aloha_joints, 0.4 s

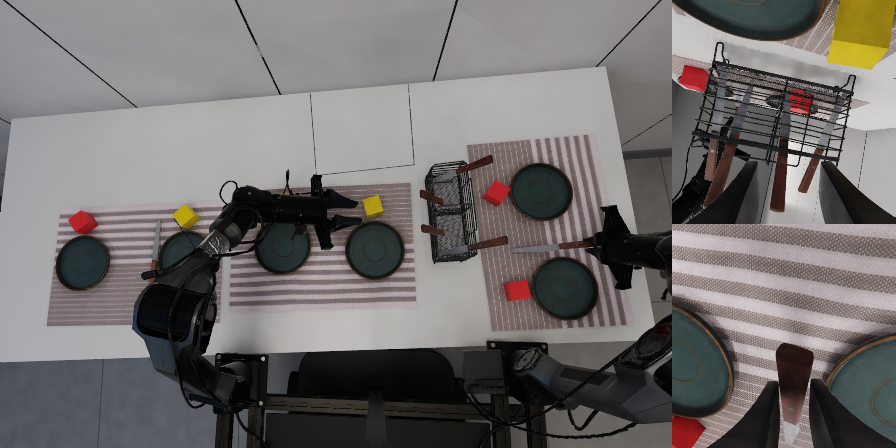R joints -43 98 -49 21 43 22, 246 -473 83, 24 11 -97, -96 -14 -25, 15. L joints -13 113 -64 -76 59 -67, 334 27 145, 0 -86 -50, 97 13 -21, 33. Camera 146 -9 979, 20 8 -98, -5 -99 -9
[-0.230, 1.975, -1.120, -1.331, 1.030, -1.166, 0.33, -0.759, 1.708, -0.853, 0.362, 0.742, 0.380, 0.15]

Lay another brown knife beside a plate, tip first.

[-0.340, 2.042, -1.240, -1.484, 1.042, -1.033, 0.34, -0.759, 1.708, -0.853, 0.362, 0.742, 0.380, 0.09]
